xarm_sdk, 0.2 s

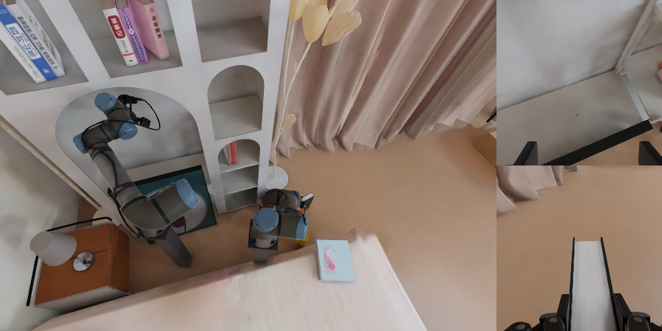R 542 -648 236, 51 -72 -47, -81 -58 0, 40. L 373 375 1215, 46 1 -89, 2 -100 0, 88. Camera -476 -264 2142, 57 5 -82, 9 -100 0
right.set_servo_cartesian([542.2, -648.3, 236.0, -179.9, -61.9, -54.6])
right.set_gripper_position(392)
left.set_servo_cartesian([372.7, 375.1, 1215.5, -180.0, -27.6, 1.3])
left.set_gripper_position(850)

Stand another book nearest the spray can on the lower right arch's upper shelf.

right.set_servo_cartesian([542.6, -646.8, 245.4, -179.8, -61.8, -54.7])
right.set_gripper_position(0)
